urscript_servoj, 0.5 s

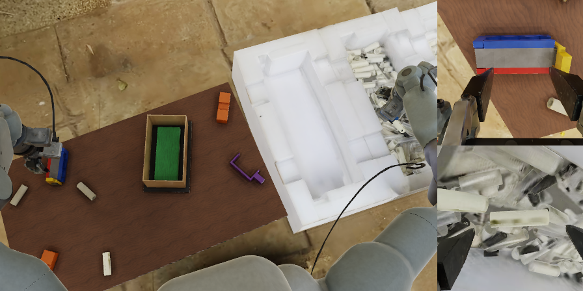R joints -13 30 -45 41 -42 34 -39, 453 -710 154, 13 -23 -96, 87 50 0, 90. L joints 135 68 -34 -63 -55 -17 41, 557 375 258, 0 0 -100, -95 30 0, 56. Camera 98 -5 1447, 29 -9 -95, -29 -96 0
servoj([-0.2329, 0.5162, -0.7941, 0.7096, -0.7246, 0.5927, -0.6742]) # right
rq_move(28) # right
servoj([2.3561, 1.1917, -0.5958, -1.0977, -0.9630, -0.2991, 0.7102]) # left
rq_move(114) # left

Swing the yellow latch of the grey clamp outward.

servoj([-0.2301, 0.5150, -0.7975, 0.7071, -0.7246, 0.5926, -0.6729]) # right
servoj([2.3730, 1.1896, -0.5947, -1.0911, -0.9601, -0.3002, 0.6965]) # left
rq_move(113) # left
